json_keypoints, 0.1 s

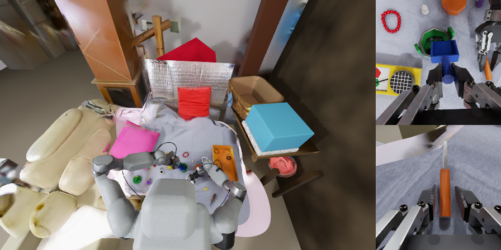R 348 -10 13, -41 71 -57, 85 52 3, 30. L 461 46 135, 16 -37 -92, -87 -49 4, 15. Camera -60 -49 1330, 65 2 -76, 5 -100 2
{"right": {"points": [397.1, -95.9, 80.9, 326.1, -23.6, 11.9, 369.2, 2.7, 13.6]}, "left": {"points": [442.1, 89.8, 245.3, 446.2, 37.0, 136.2, 476.5, 54.1, 134.7]}}

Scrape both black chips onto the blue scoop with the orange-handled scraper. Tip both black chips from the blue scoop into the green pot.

{"right": {"points": [396.7, -96.2, 80.9, 325.4, -23.9, 11.9, 369.5, 2.9, 13.7]}, "left": {"points": [459.3, 84.0, 256.9, 467.9, 47.5, 142.5, 485.4, 57.2, 142.5]}}
